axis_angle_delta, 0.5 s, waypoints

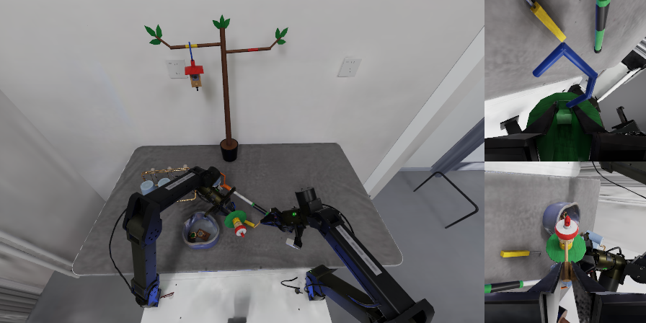R 184 -118 225, 17 81 -56, 0 57 82, 9. L 256 -4 148, -38 -67 -64, 40 -74 53, 16. Camera -125 -22 880, 68 -3 -73, -4 -100 1

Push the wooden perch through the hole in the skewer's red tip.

right position: -0.7 2.1 -1.0; rotation: -0.66 -0.72 0.21 1.6; gripper: 0.0
left position: 0.0 0.0 0.0; rotation: 0.40 -0.92 0.00 0.1; gripper: 0.0
